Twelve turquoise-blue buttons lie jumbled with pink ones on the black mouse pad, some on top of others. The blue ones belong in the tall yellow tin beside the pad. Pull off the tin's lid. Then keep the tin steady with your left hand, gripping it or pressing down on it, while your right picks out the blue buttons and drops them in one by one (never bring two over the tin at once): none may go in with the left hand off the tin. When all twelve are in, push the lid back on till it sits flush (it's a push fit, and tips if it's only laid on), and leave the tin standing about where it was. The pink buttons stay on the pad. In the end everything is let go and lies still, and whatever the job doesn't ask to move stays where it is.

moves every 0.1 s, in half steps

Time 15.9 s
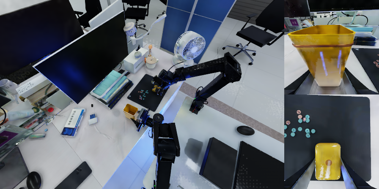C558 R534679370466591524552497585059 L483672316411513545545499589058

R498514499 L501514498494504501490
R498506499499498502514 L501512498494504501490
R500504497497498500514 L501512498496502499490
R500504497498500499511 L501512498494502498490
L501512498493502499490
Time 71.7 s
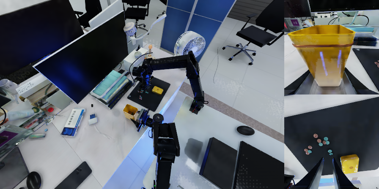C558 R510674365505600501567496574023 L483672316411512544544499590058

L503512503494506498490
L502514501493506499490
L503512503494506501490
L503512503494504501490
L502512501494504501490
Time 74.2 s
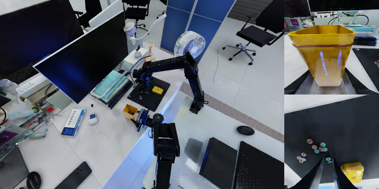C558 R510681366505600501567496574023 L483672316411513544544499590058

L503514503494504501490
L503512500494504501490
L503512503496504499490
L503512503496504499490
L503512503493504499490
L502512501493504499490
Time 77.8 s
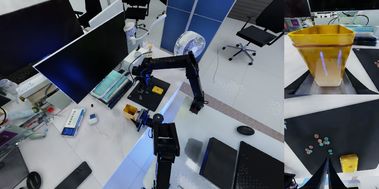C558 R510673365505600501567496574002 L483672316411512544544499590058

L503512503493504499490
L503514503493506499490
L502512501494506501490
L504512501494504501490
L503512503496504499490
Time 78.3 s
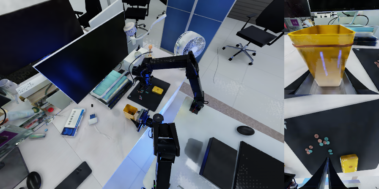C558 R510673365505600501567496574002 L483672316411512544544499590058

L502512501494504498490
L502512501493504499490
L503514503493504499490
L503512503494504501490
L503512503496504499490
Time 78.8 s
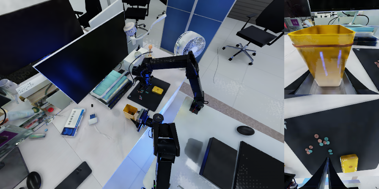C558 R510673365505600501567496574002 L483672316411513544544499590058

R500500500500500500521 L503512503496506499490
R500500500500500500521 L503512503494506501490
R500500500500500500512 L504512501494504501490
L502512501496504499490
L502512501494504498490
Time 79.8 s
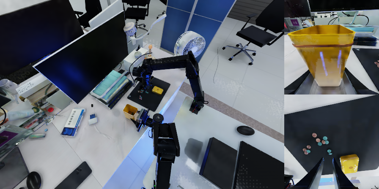C558 R511675365506600500566496575023 L483672316411512544544499590058

R504508498500492503500 L503512503496504499490
R504510498500492503500 L503512503496504499490
R504510498500492503500 L502512501493504499490
R504508498500492503500 L502512501493504499490
R504508498500492503500 L503514503493504499490
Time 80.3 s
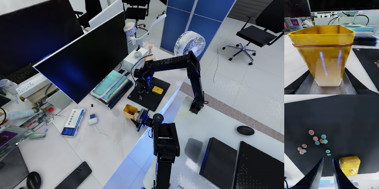C558 R513677364506600500563496578023 L483672316411513544544499590058

R503508497500492503500 L503514503496506499490
R503510497500492503500 L503512503496506499490
R504510498500492503500 L503512500496504499490
R501504498 L503512500494504501490
R497502500 L502512501493504499490
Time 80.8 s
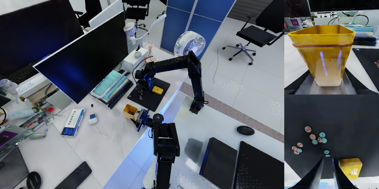C558 R515680364505600501560496580023 L483672316411512544544499590058

R496504499 L502512501496504499490
R497506500 L503514503493504499490
R497508500 L503512503494504501490
R497508500 L503512503496504499490
R498510499 L503512503496504499490
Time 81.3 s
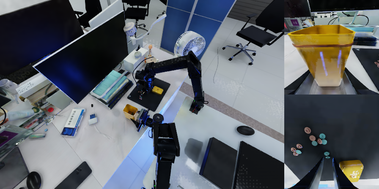C558 R515681364505600501560497580023 L483672316411512544544499590058

R498512499 L502512501494504498490
R497512500 L502512501493504499490
R497512500 L503514503493504499490
R498514499 L503512503494506501490
R500500500 L503512503496506499490
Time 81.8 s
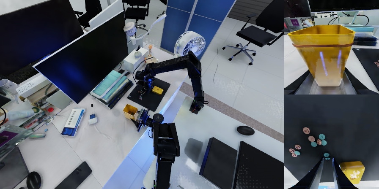C558 R515682364504600501560497580023 L483672316411512544544499590058

L503512503496504499490
R501500498 L502512501493504499490
L502512501493504499490
L503512500493504499490
R498498499 L503512500496504499490
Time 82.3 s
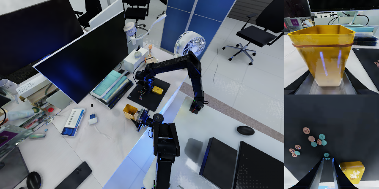C558 R515682364504600501559497580023 L483672316411513544544499590058

R498498499500500497482 L503514503494504501490
R498500499500500500482 L503512503494504501490
R498502499500500500493 L503512503496504499490
L502512501494506498490
L502512501494506498490
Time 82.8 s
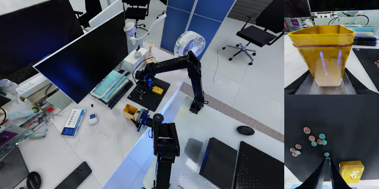C558 R515682364505600501559497580010 L483672316411512544544499590058

L502512501493504499490
R497466495 L503512500494504501490
R493430492 L504512501494504501490
R498444493 L503512503496504499490
R505476497 L502512501496504499490
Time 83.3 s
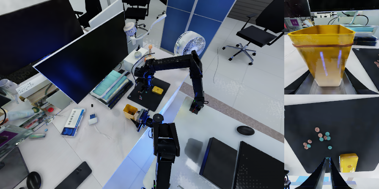C558 R513673363504600501559497580010 L483672316411512544545499589058

R507498498 L502512501493504499490
L503512503493504499490
L503512503493504499490
L503512503496504499490
L502514501494504501490
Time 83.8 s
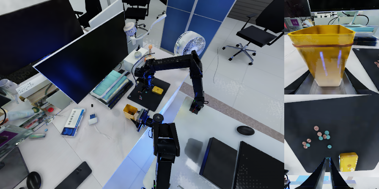C558 R514673363505600501559497580010 L483672316411512544544499590058

L502512501496504499490
L503512503496504499490
L503512503493504499490
R483478473498500506490 L503512503493504499490
R464456445498500512490 L503512503493506499490
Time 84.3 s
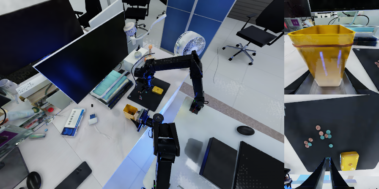C558 R512671360503600501559497580010 L483672316411512544544499590058

R449438420498500519491 L502512501494506498490
R447434413496500520491 L502512501494506498490
R447432413495502519491 L503514500494504501490
R447432413495502519491 L504514501494504501490
R452448423495502516491 L503512503496504499490
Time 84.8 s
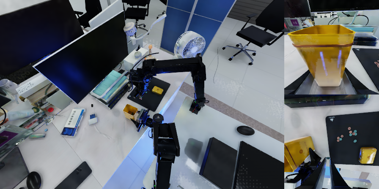C558 R499655339486599499558509581010 L483672316411512544544499590058

R460468434496502512491 L502512501494504498490
R463476441497504510491 L502512501493504499490
R475484461498504506491 L503514503493504499490
R472494459499502507491 L503512503494504501490
R465500448498502509491 L503512503496504499490
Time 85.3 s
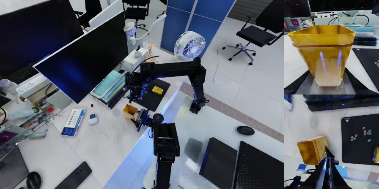C558 R491650327479598497558515580010 L483672316411512544544499590058

R455500435497500513491 L503512503496506499490
R465498454498500512491 L503512503496506499490
R468502466500502510491 L504512501494504501490
R466506465500502510491 L502512501493504499490
R473506473499502507514 L502512501494504498490
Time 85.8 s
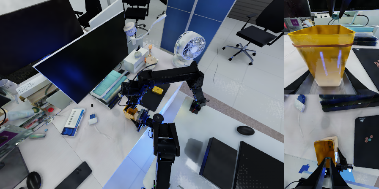C558 R485650315473596496556519580011 L483672316411512544544499590058

R484502487499502504514 L503514503494504498490
R490500502500502503511 L504512501494504501490
R492500504 L503512500494504501490
R492500501 L502512501494504501490
R492500501 L502512501496504499490
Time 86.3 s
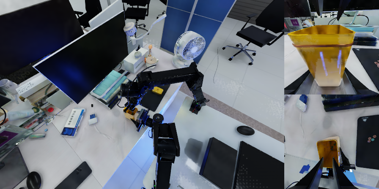C558 R484650315472596496557520580023 L483672316411512544544499590058

R493502502 L502512501496504499490
R507502529503500497500 L503512503496504499490
R521500556503500493500 L503512503493504499490
R521496550502500494500 L503512503493504499490
R522498549502498494500 L503512503493506499490
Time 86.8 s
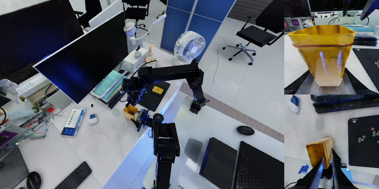C558 R487650323476597498559516579023 L483672316411512544544499590058

R527506550502496491500 L502512501496506499490
R532512565502496488500 L503512500494506501490
R522506546501498493500 L502512501494504501490
R521514540501496493500 L503512503496504499490
R524526543501496493500 L503512503494504498490
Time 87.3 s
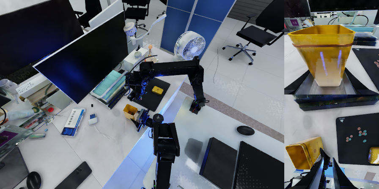C558 R495654334485599498559511580023 L483672316411512544545499589058

R528534561502498491500 L503512503494504498490
R514520543 L502514501493504499490
R514520537501496496500 L503514500494504501490
R517530542501496493500 L503512500494504501490
R525540559503498490500 L503512503496504499490
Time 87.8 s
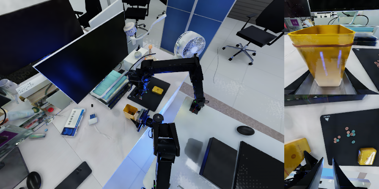C558 R501661346493600499560505579023 L483672316411512544545499590058

R516528541502498494500 L503512503494504498490
R514528537502496494500 L503512503493504499490
R517534542501496493500 L502514501493504499490
R521538548502498491500 L502512501494504501490
R517534542502498491500 L504512501494504501490
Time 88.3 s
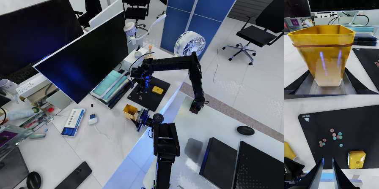C558 R507668357500600500561500579023 L483672316411512544544499590058

R506520521 L503512503496504499490
R506516518 L502512501496504499490
R508518519501496498500 L502512501493504499490
R508518522501498496500 L503512503493506499490
R505514519 L503514503493506499490
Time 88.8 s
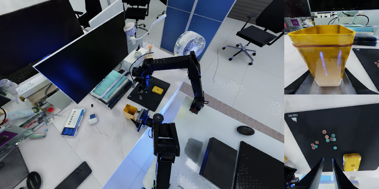C558 R509671361502600500560498580023 L483672316411512544544499590058

R505514517 L503512500494504501490
R504514514501498498500 L503512500496504499490
R504514514503498497500 L503512503496504499490
R504514514 L503512503494504498490
R503512513 L502512501493504499490
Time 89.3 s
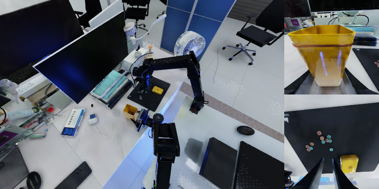C558 R511673364504600501560497580023 L483672316411513544544499590058

R501508508 L502514501493504499490
R501506506 L503512503494504501490
R500506503 L504512501494506501490
R499506502 L502512501494506501490
R497506503 L502512501496504499490
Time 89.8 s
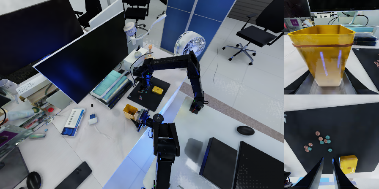C558 R511673364504600501560497580023 L483672316411512544545499589058

R497506503 L503512503494504498490
R500506503 L503512503494504498490
R500504503 L502514501493504499490
R499504502 L503512500494504501490
R497504503 L502512501494504501490
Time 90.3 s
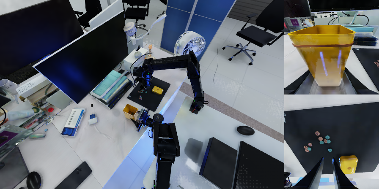C558 R511674364504600501560497580023 L483672316411513544544499590058

R497504503 L503512503494504501490
R497504503 L503512503496504499490
R497504503 L503512503494504498490
R497504503 L502512501494504498490
L502514501493504499490
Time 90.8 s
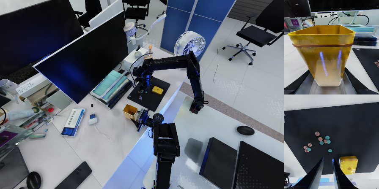C558 R511674364504600501560496580023 L483672316411513544544499590058

L502512501494504501490
L502512501494506501490
L503512503496506499490
L503512503496504499490
L502512501494504501490
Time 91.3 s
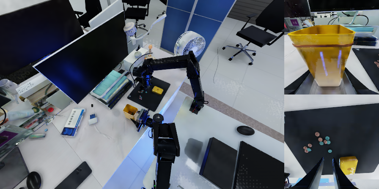C558 R511674365504600501559496580023 L483672316411512544545499590058

L502512501493504499490
L503512503496504499490
R502510501 L503514503494504498490
R500520503 L503512503493504499490
R502524504 L502512501493504499490
R502520504 L503512500494504501490
R500516503498500499500 L504514501494504501490
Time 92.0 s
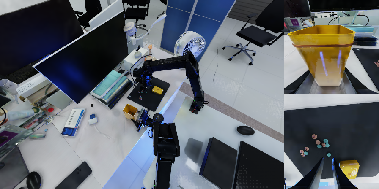C558 R511678366504600501560496580023 L483672316411512544544499590058

R502516501 L503512503496504499490
R503516500 L502512501494504498490
R501516498 L502512501493504499490
R500512497 L502514501493506499490
R500506497 L503512503494506501490
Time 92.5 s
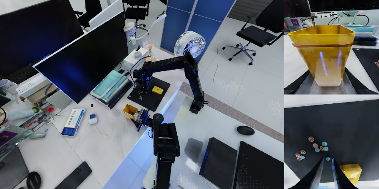C558 R511681366505600501560496580023 L483672316411512544544499590058

L503512503496504499490
L502512501496504499490
L502512501493504499490
L503512503493504499490
L503512503493504499490
L503512503496504499490
